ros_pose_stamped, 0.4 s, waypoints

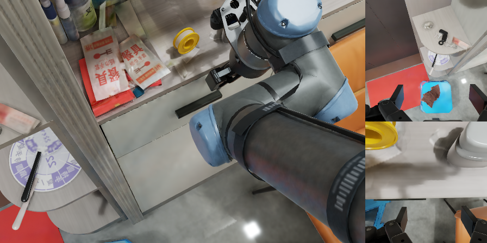R 691 -198 188, 25 9 -97, 35 -94 1, 74. L 373 370 644, 50 3 -86, 3 -100 -2, 87. Camera 304 -33 891, 40 -6 -92, -15 -99 0
right_pose: {position: {x: 0.6910, y: -0.1977, z: 0.1879}, orientation: {x: -0.976, y: -0.175, z: -0.130, w: 0.021}}
right_gripper: {position: 0.0745}
left_pose: {position: {x: 0.3729, y: 0.3704, z: 0.6437}, orientation: {x: -0.966, y: -0.011, z: -0.260, w: 0.015}}
left_gripper: {position: 0.0875}

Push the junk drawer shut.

right_pose: {position: {x: 0.6754, y: -0.2005, z: 0.2079}, orientation: {x: -0.975, y: -0.176, z: -0.132, w: 0.022}}
right_gripper: {position: 0.0823}
left_gripper: {position: 0.0876}
